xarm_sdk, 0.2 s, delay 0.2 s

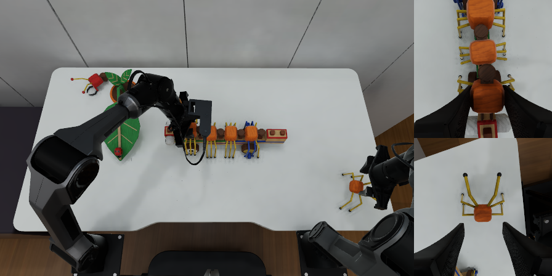R 156 -448 135, 1 1 -100, -96 28 -1, 58. L 328 36 125, -1 -28 -96, -100 6 -1, 43. Camera -1 -1 854, 38 -1 -93, -2 -100 1
right.set_servo_cartesian([155.7, -447.9, 134.8, -179.6, 0.7, -106.1])
right.set_gripper_position(495)
left.set_servo_cartesian([328.2, 36.1, 125.1, -179.5, -16.2, -93.5])
left.set_gripper_position(367)

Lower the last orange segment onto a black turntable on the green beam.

right.set_servo_cartesian([155.8, -447.7, 134.9, -179.6, 0.7, -106.1])
right.set_gripper_position(500)
left.set_servo_cartesian([330.9, 37.8, 116.4, -179.7, -16.0, -93.4])
left.set_gripper_position(0)
